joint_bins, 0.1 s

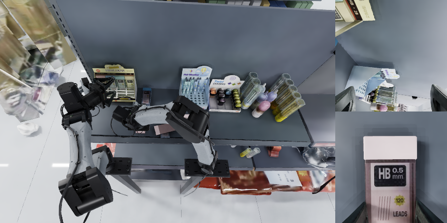R joints 66 112 71 -37 22 64, 213 98 19, 41 1 -91, 1 -100 -1, 47. L joints 24 45 32 -9 55 -72, 280 203 246, 81 -54 -22, 18 -12 98, 75. Camera -181 -26 844, 50 -1 -87, 2 -100 3

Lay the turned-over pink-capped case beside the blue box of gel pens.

121 119 123 130 127 121 105 128 128 128 128 128 128 195
